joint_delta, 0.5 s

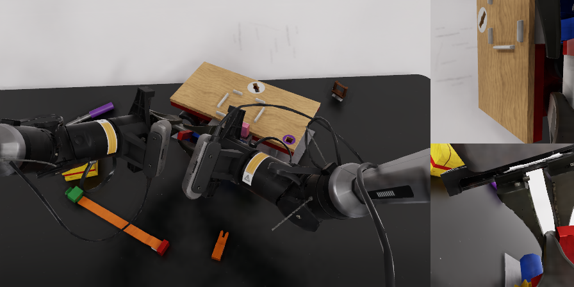R joints 42 117 -56 -9 -50 -39, 389 73 119, 66 73 -19, 61 -37 70, 21. L joints -12 110 -53 64 -36 46, 432 105 98, 60 -65 -47, -41 25 -88, 11. Camera 14 19 567, 62 2 -78, -1 -100 -3

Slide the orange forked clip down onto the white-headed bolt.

R496458551495506490501 L493500502501494498489
